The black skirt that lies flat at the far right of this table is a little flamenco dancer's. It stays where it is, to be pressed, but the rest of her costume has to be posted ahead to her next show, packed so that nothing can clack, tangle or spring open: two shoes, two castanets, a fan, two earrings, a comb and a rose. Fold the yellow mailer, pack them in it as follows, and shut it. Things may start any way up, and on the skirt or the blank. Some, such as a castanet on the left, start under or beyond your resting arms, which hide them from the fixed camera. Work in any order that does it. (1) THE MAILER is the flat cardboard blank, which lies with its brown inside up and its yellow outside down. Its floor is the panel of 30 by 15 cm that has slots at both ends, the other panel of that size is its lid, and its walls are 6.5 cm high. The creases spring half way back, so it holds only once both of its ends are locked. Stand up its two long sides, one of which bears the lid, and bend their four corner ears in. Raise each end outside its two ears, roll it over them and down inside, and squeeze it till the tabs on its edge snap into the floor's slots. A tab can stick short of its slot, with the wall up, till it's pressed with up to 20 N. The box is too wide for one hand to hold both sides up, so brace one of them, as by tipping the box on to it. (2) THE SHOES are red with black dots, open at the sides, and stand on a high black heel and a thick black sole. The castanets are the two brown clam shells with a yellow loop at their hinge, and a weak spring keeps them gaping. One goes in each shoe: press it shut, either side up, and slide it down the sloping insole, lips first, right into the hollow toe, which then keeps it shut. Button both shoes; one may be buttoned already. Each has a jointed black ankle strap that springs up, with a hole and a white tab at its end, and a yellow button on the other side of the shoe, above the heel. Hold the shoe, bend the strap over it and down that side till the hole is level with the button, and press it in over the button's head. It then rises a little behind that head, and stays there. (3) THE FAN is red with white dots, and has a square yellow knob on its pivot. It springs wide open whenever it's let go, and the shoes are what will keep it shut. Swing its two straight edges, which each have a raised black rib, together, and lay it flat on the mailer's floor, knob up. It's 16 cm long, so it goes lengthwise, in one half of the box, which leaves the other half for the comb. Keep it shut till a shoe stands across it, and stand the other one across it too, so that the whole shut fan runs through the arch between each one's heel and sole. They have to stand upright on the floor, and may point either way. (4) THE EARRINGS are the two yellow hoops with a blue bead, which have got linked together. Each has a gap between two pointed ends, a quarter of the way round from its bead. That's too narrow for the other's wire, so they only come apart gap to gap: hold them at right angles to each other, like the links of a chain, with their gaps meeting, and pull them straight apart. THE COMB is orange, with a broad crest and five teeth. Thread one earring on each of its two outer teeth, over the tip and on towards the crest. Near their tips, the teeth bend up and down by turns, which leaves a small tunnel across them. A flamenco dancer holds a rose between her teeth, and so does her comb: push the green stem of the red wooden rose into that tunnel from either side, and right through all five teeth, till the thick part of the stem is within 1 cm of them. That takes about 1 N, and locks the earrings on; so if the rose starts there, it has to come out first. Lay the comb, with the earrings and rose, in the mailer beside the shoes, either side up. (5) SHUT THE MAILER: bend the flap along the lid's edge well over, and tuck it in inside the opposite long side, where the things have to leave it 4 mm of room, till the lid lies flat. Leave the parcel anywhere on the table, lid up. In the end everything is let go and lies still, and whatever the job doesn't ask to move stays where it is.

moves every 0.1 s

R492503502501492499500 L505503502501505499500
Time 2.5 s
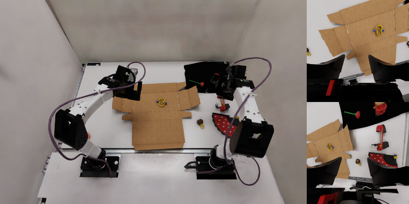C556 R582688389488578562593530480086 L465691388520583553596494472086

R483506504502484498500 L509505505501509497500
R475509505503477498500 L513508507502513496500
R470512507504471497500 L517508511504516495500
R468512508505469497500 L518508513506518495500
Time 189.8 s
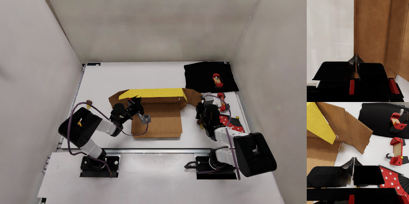C556 R566715383486537592599502515000 L479692391568507573499600491003

R519488504510492501500 L503500498
R510486504511489501500 L502500498
R511487503511489500500 L503500498
R512490502509491500500 L502500498
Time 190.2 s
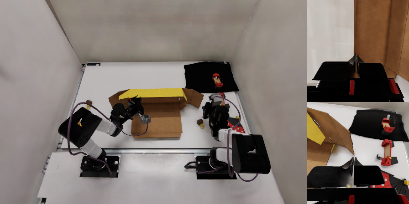C556 R574714384484530594599501517000 L479692391568507573499600491003

R501492501507491499500 L502500498
R498494501505492499500 L503500498
R498498500502495499500 L503500498
R502502498500497500500 L503500498
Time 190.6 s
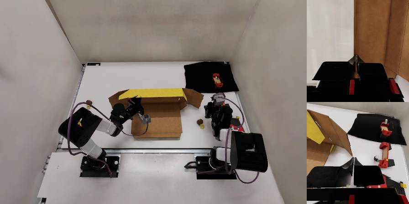C556 R576712384481526594598500520000 L479692391568507573499600491003

R504504498 L502500498
R504506498499499500500 L502500498
R504507498 L502500498
R503505497499498499500 L502500498
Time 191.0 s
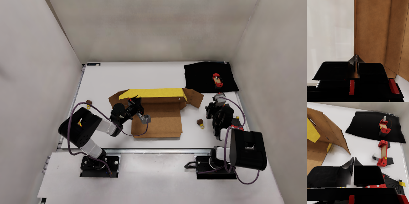C556 R579714384482528594598500518000 L479692391568507573499600491003

R502502498 L503500498
R498500499 L502500498
R496500499 L502500498
R496500499 L502500498
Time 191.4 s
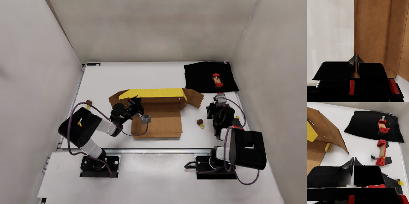C556 R580714384483528594598499518000 L479692391569507572499600491003

R496500499 L502500498
R496500499 L502500498
R496500499 L502500499
R497500499
R498500499
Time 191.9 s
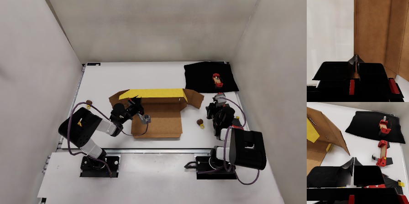C556 R579714384481528594598499520000 L480692391569507572499600491003

hold
hold
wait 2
R500501510499500500500
R499501520498499501500
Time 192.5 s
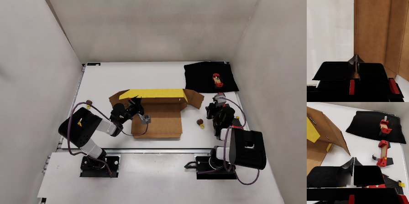C556 R579715384480529594598500521000 L480692391569507572499600491002

R498500531497498501500
R498493539499498500500
R489489531502495500500
R481493518501494500500
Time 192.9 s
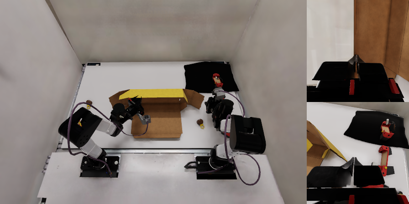C556 R578715393478531592597501523000 L480692391570507572499600491002

R476498507500493500500
R475498506500492500500
R476498500502498500500
R476497495503504501500
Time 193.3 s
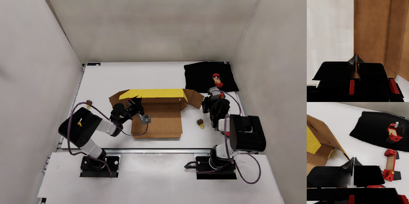C556 R572715393473532591596500528000 L480692391570507571499600491002

R473497489505508501500
R473494486507511502500
R478489489507511503500
R482486491507511503500
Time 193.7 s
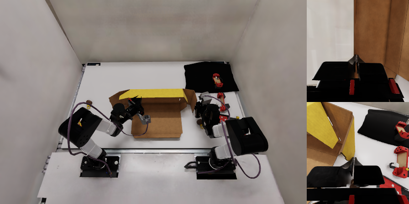C556 R561717387475531592596498527000 L480692391570507571499600491002

R483486491506509504500
R482488490505508504500
R483491491503507504500
R483492494503507504500
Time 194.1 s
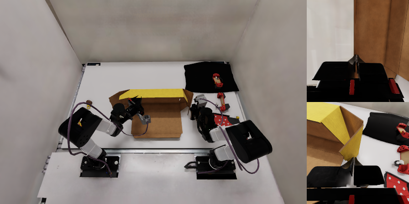C556 R554715383477528593597498525000 L480692391570507571499600491002

R484493495502506503500
R484496494501506503500
R492496499500500502514
R499496504500494501510
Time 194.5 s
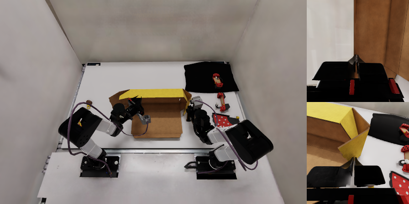C556 R549715381476528593597498525006 L480692391570507571499600491002

R503496508500489500519
R501496509500483499508
R495496507501479498516
R493496507501476498510
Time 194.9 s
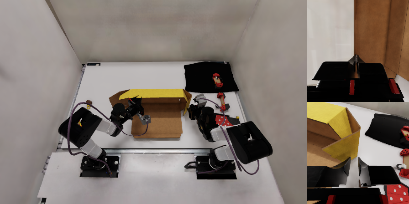C556 R553715383468529590594498534025 L480692391570507571499600491002

R490496507501475498517
R490497507501474499511
R490497506502473500517
R491498504502472501511
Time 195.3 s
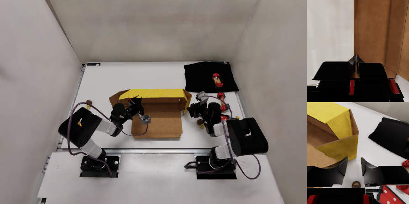C556 R554715386453529583587498550041 L480692391570507571499600491002

R491497504503471502517
R490496503504471503511
R490496501503477503507
R488496498502484502500
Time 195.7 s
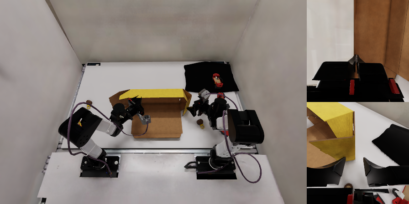C556 R555715389436526572574498567058 L480692391570507571499600491002

R489497496501490502500
R492498498500494501500
R495499500500496501500
R496499501500497501500
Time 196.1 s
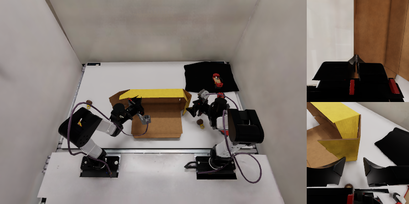C556 R553714387431524568569498572058 L480692391570507571499600491002

R496499501
R497500502
R498499502
R497499502
R498499502
R498499502
R498499502
R498499502
R498499502
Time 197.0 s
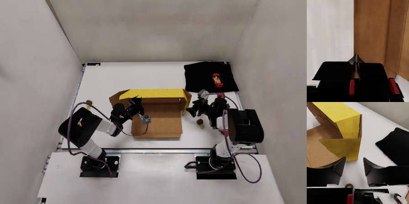C556 R553714387430524567569498573058 L480692391570507571499600491002

R499499504501492502510
R501499506502485504510
R491498506503491504508
R478497501502500503500
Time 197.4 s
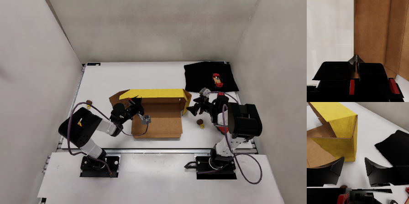C556 R554715390425522563564500577067 L480692391570507571499600491002

R471497492501508502500
R473496491501514501500
R485493496501520502492
R491489500503523502492
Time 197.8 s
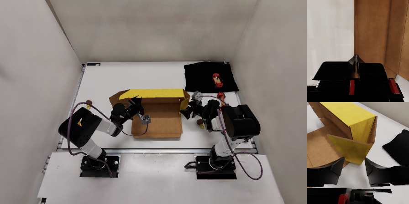C556 R544717386428523565567500574067 L480692391570507571499600491002

R490490503502526503494
R488490505502528503500
R488490507502530504500
R490490509502532505500
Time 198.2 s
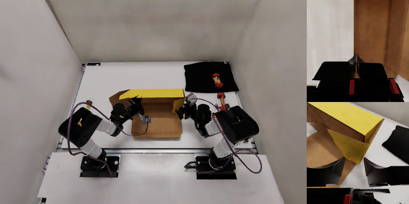C556 R537716385444524580582498558061 L480692391570507571499600491002

R499490511502532505495
R505490512501531506495
R507491514501529506492
R507491514501528505495
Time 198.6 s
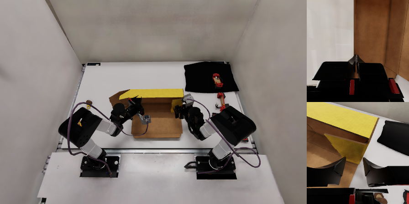C556 R536716387465523591593498537055 L480692391570507571499600491002

R506492514502528505495
R506492512502528504500
R506493512503528504500
R507493511503529504500
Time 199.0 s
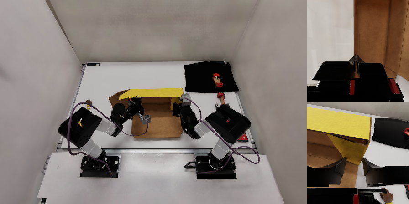C556 R535716389485523596599497516052 L480692391569508572499600491002

R508493512503523504500 L501501498
R510493513503517503500 L501501498
R510494513503511503500 L501501498
R510494514503508503500 L501501498
